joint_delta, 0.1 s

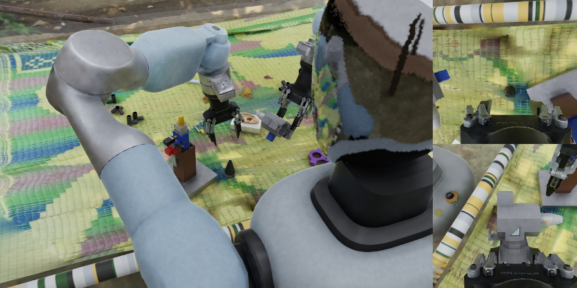R joints 50 48 -91 70 45 9 -76, 525 -187 171, -17 42 -89, 91 41 3, 43. L joints -54 -76 90 -74 -12 -35 58, 543 -25 158, 3 -17 -98, 0 99 -17, 62. Camera -243 272 883, 71 -24 -66, -32 -95 0

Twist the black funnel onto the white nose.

R499507494496471527506457 L516503484458609492466501
